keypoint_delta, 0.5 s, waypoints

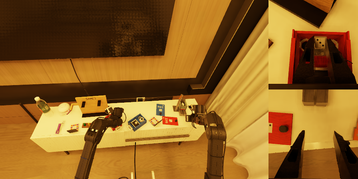R 449 879 562, 1 79 61, 100 1 -3, 40. L -186 924 599, -46 61 64, 81 0 58, 15. Camera 965, 1 71 71, 100 -1 0

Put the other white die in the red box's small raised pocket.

R585529509516500508523498493 L499500500488500491513500508
